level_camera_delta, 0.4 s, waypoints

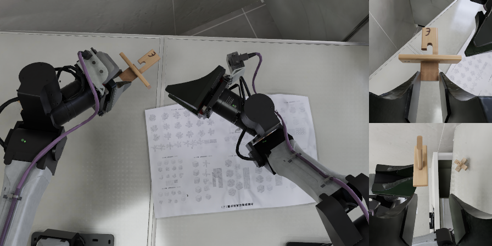R -21 834 210, -84 5 55, 5 100 -1, 48. L -129 798 228, 71 37 60, 65 0 -76, 27. Camera 1028, 0 99 17, 100 0 0

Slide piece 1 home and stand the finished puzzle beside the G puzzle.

R543523484512532470501 L509501499491497487473
